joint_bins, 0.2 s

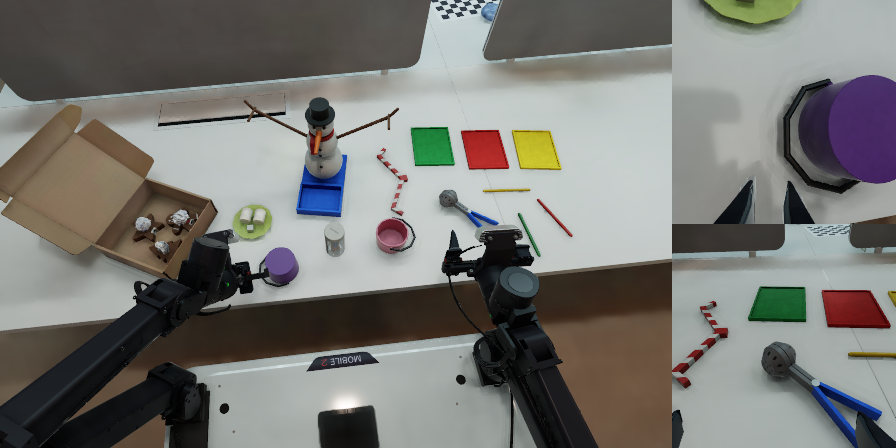R joints 8 1 1 -11 10 3, 239 -303 117, 97 -4 -22, -5 -100 -2, 88. L joints -29 56 29 -27 -3 -28, 231 181 65, 50 -25 -83, -6 -97 25, 17. Camera -101 5 824, 49 -3 -87, -11 -99 -2

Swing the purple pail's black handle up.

128 128 128 128 128 128 255 129 135 132 126 134 128 45
